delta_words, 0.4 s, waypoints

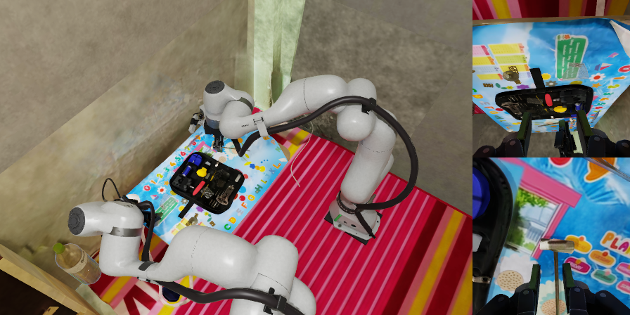R -72 1213 853, 1 100 -3, 14 2 99, 29. L -286 1097 504, 34 83 45, -80 0 60, 53. Camera 1231, 0 84 55, 100 0 0

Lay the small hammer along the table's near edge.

R right 4 down 7 away 5 tipaway 1 open 1 L right 0 tipaway 0 close 1
